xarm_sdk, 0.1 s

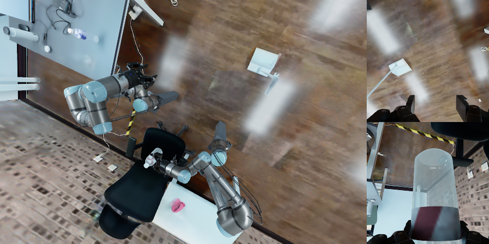R -214 48 1096, -43 82 -38, -89 -46 0, 68. L 348 260 1235, 41 -12 -90, 29 96 0, 65. Camera 493 -72 1954, -36 7 -93, 49 -83 -25
right.set_servo_cartesian([-213.8, 48.4, 1096.1, 179.4, 67.7, -63.2])
right.set_gripper_position(660)
left.set_servo_cartesian([347.8, 259.6, 1234.9, 179.9, 25.4, 162.9])
left.set_gripper_position(630)

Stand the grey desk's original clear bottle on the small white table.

right.set_servo_cartesian([-217.7, 43.7, 1095.7, 179.4, 67.7, -62.6])
right.set_gripper_position(271)
left.set_servo_cartesian([347.8, 259.6, 1234.6, 179.9, 25.5, 162.9])
left.set_gripper_position(633)
